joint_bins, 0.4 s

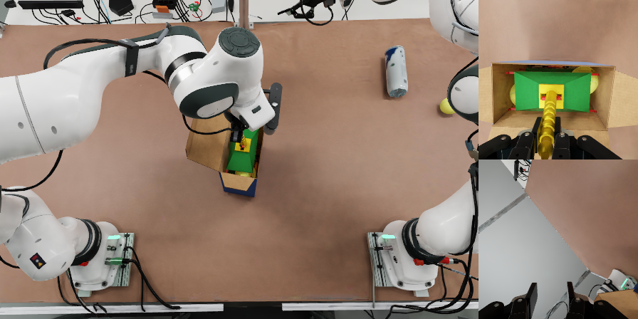R joints 3 33 19 -78 66 107 25, 650 -92 404, -15 94 -32, -61 -34 -72, 40. L joints -47 3 -16 -109 2 112 35, 272 30 320, 1 1 -100, -99 15 -1, 19. Camera -81 21 1039, 35 1 -94, 0 -100 -1

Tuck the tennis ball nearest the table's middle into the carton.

128 128 128 128 128 128 128 114 127 128 129 128 128 128 128 0
